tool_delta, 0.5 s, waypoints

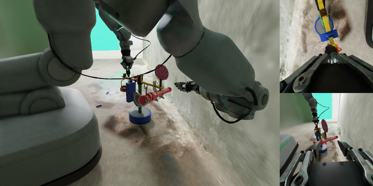R 188 200 638, -28 18 94, 96 0 29, 59. L -80 277 1030, 11 97 -21, -89 0 -45, 0. Camera 558, 0 36 93, 100 0 0

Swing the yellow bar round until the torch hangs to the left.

R500500500500500500501 L508527503501502499500
